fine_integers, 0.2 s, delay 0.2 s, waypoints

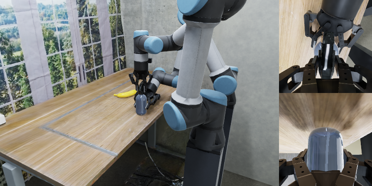R 388 132 47, 0 88 -47, -100 0 1, 59. L 388 133 153, 0 0 -100, -96 -27 0, 30. Camera -115 1097 541, 44 -82 -36, -88 -47 0
38827,13240,4658,-15572,15614,9431,5869,38832,13324,15342,-25003,19016,77,2967

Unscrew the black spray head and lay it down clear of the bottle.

38791,13171,4712,-15556,15623,9398,1879,38819,13278,16125,-28532,13110,49,6
